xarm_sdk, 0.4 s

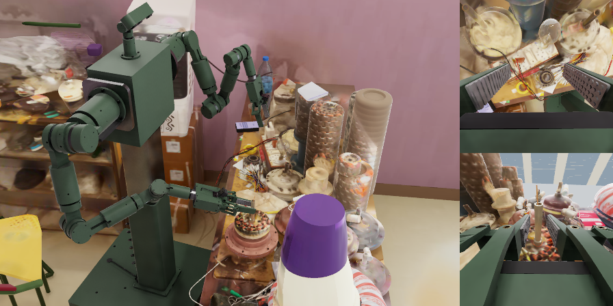R 506 -130 191, 86 40 -33, 42 -91 0, 31. L 394 424 216, 30 -3 -95, -1 -100 3, 85. Camera 910 -1475 1389, -28 78 -56, 94 34 0
right.set_servo_cartesian([506.4, -130.3, 190.9, -179.2, -70.6, 24.0])
right.set_gripper_position(310)
left.set_servo_cartesian([394.0, 424.3, 215.7, 178.4, -17.5, -0.1])
left.set_gripper_position(850)

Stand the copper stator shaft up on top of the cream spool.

right.set_servo_cartesian([513.5, -127.5, 187.3, -179.2, -71.2, 24.0])
right.set_gripper_position(336)
